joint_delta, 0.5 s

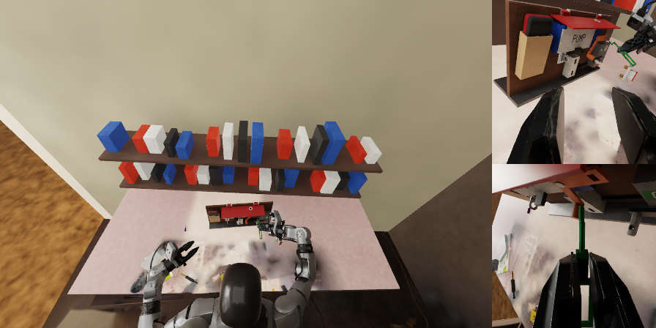R joints -63 -43 10 27 93 78 3, 361 -68 124, 34 79 -51, 38 -61 -69, 9. L joints 25 58 45 -18 -72 26 -51, 238 231 162, 72 -69 -5, -66 -71 26, 36. Camera -69 12 1021, 70 1 -72, 4 -100 3

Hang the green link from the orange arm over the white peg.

R478500518531460489539491 L520473537478535471522501
